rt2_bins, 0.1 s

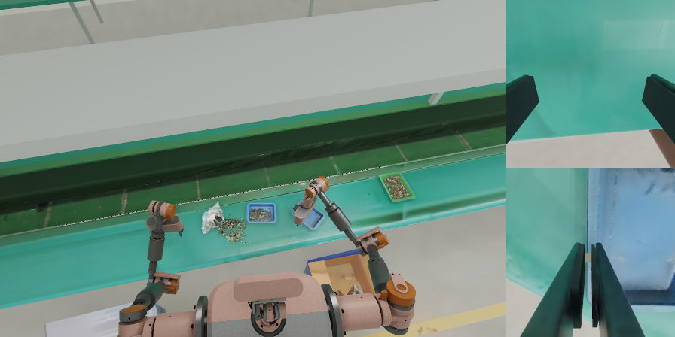R 479 -244 49, 0 0 -100, 71 -70 0, 4. L 446 409 87, -2 0 -100, -1 -100 0, 78. Camera -81 31 1386, 56 -3 -83, -9 -100 -2

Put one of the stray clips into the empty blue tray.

0 129 123 126 128 128 127 255 128 128 128 128 128 128 0
